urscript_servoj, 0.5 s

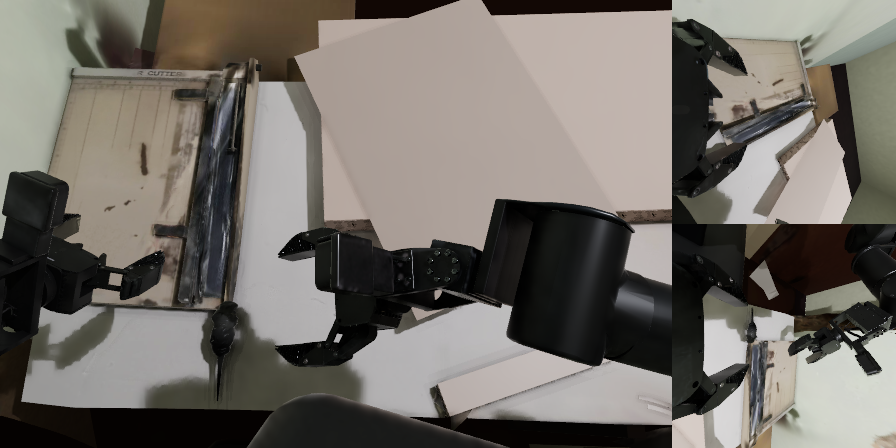R joints -49 -40 69 -130 -41 48 20, 289 115 178, -1 79 -61, 100 6 5, 74. L joints 22 44 27 -140 55 73 -1, 377 315 145, 60 -23 -76, -36 -93 0, 82. Camera 145 35 838, 35 2 -94, 5 -100 0
servoj([-0.8548, -0.6960, 1.2013, -2.2753, -0.7138, 0.8343, 0.3479]) # right
rq_move(25) # right
servoj([0.3859, 0.7654, 0.4651, -2.4423, 0.9567, 1.2793, -0.0188]) # left
rq_move(0) # left

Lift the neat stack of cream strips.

servoj([-0.7024, -1.0419, 1.1173, -2.1388, -0.4726, 0.4463, 0.6361]) # right
rq_move(26) # right
